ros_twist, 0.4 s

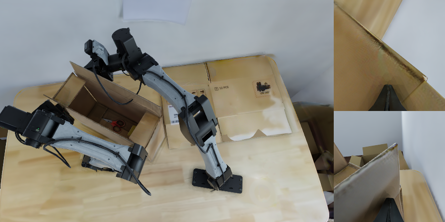R 259 304 300, -32 93 -18, 95 31 -10, 0. L 119 354 274, 63 27 -73, 42 67 61, 0. Camera -99 -40 970, 36 6 -93, 16 -99 0

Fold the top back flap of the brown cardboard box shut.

right_twist: {linear: {x: -0.040, y: 0.011, z: -0.048}, angular: {x: -0.68, y: -0.17, z: -0.50}}
right_gripper: {position: 0.000}
left_twist: {linear: {x: -0.002, y: 0.001, z: 0.000}, angular: {x: 0.01, y: 0.01, z: 0.00}}
left_gripper: {position: 0.000}
